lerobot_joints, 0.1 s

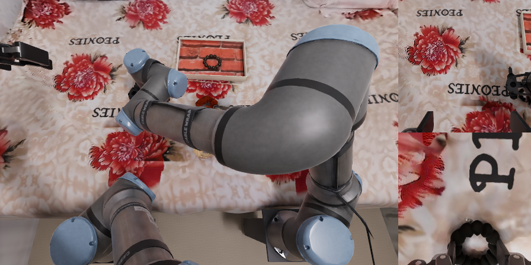R joints -33 -124 -90 -66 87 -35, 459 127 19, -5 -18 -98, 100 2 -6, 49. L joints -43 -53 -111 -85 71 42, 370 374 419, 47 2 -88, 2 -100 -1, 88. Camera 60 1 763, 39 0 -92, -1 -100 0
{"right_j1.pos": -33.3, "right_j2.pos": -124.5, "right_j3.pos": -90.3, "right_j4.pos": -65.6, "right_j5.pos": 87.0, "right_j6.pos": -34.5, "right_grip.pos": 55, "left_j1.pos": -43.4, "left_j2.pos": -52.9, "left_j3.pos": -111.0, "left_j4.pos": -85.4, "left_j5.pos": 70.8, "left_j6.pos": 41.9, "left_grip.pos": 100}

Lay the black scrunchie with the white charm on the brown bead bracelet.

{"right_j1.pos": -33.5, "right_j2.pos": -123.0, "right_j3.pos": -88.7, "right_j4.pos": -69.2, "right_j5.pos": 86.8, "right_j6.pos": -34.7, "right_grip.pos": 10, "left_j1.pos": -43.4, "left_j2.pos": -52.9, "left_j3.pos": -111.0, "left_j4.pos": -85.4, "left_j5.pos": 70.8, "left_j6.pos": 41.9, "left_grip.pos": 100}
